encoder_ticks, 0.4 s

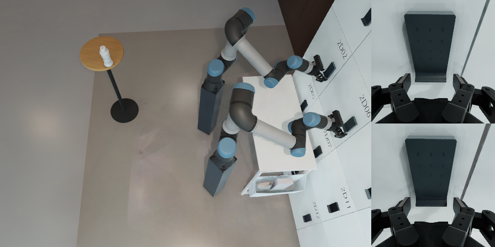R joints -98 -83 106 -164 -53 -26, -650 -75 397, -86 0 -50, 1 100 0, 68. L joints -325 -89 114 -174 -75 -9, -648 307 396, -87 0 -50, 0 100 0, 68. Camera 301 950 1838, -3 -45 -89, -100 7 0
935,1109,3253,178,1446,1756,68,-1650,1037,3349,65,1190,1949,68

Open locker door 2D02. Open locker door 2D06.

940,1117,3249,170,1442,1759,68,-1646,1048,3342,59,1188,1951,68
